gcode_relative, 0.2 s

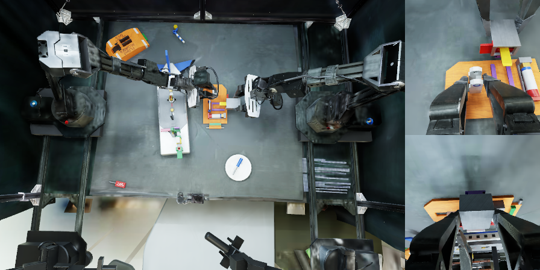R 44 -138 55, 0 40 -92, -100 1 0, 40. L 89 -50 48, 3 -83 -56, -100 -3 -1, 18. Camera -248 -16 963, 18 0 -98, 3 -100 0

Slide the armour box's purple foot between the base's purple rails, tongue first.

T1 G91 G1 X0.5 Y0.1 Z-6.3 A0.2 B0.3 C0.2 S0.0
T2 G91 G1 X0.0 Y0.0 Z0.0 A0.0 B0.0 C0.0 S0.0
